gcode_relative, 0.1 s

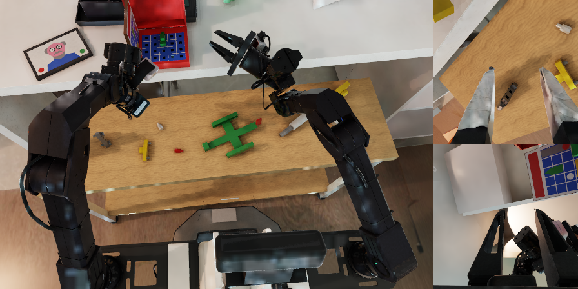R 537 20 105, 52 82 24, -22 40 -89, 31. L 447 260 -7, 45 9 -89, -58 -73 -37, 41. Camera 6 55 705, 38 -3 -93, -6 -100 0

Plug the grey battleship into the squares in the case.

T1 G91 G1 X0.0 Y0.0 Z0.0 A0.0 B0.0 C0.0 S32.1
T2 G91 G1 X-4.8 Y8.4 Z-8.3 A1.0 B2.7 C-2.2 S41.7
